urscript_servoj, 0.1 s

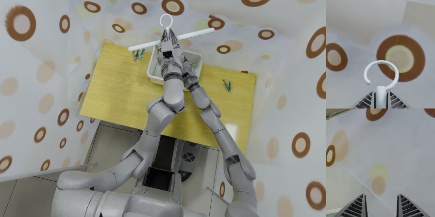R joints -61 -25 -46 -82 13 5 3, 695 87 222, 76 65 -5, 62 -70 35, 41. L joints 74 -19 26 -123 -10 52 55, 666 92 396, 93 26 -25, 31 -93 20, 14. Camera 177 7 1087, 22 5 -97, 21 -98 0
servoj([-1.0616, -0.4334, -0.8008, -1.4282, 0.2257, 0.0877, 0.0476]) # right
rq_move(167) # right
servoj([1.2868, -0.3296, 0.4604, -2.1422, -0.1820, 0.9043, 0.9664]) # left
rq_move(225) # left

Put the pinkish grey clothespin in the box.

servoj([-1.1356, -0.3802, -0.7680, -1.4312, 0.3172, 0.1583, 0.0994]) # right
rq_move(164) # right
servoj([1.2867, -0.3300, 0.4612, -2.1420, -0.1813, 0.9031, 0.9673]) # left
rq_move(255) # left
